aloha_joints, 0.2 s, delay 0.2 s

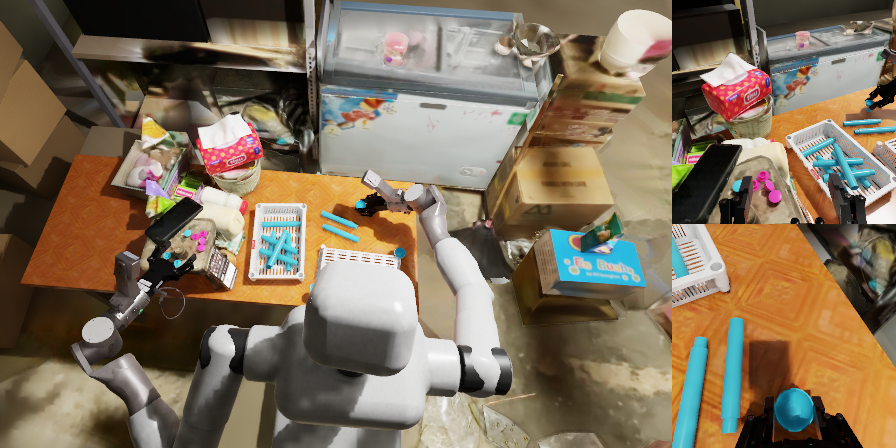R joints 48 15 -48 -46 7 17 50, 582 -23 44, 27 66 -70, 93 -38 0, 35. L joints 51 16 -71 -123 -39 20 -66, 257 443 304, 90 -35 -27, -37 -93 -3, 70. Camera -125 30 1257, 46 2 -89, 7 -100 1
[0.887, 0.274, -1.246, -2.144, -0.673, 0.342, -1.156, 1.00, 0.834, 0.262, -0.830, -0.798, 0.126, 0.297, 0.870, 0.50]

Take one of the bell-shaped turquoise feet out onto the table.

[0.887, 0.274, -1.246, -2.144, -0.673, 0.342, -1.156, 1.00, 0.830, 0.244, -0.835, -0.759, 0.123, 0.268, 0.860, 0.65]
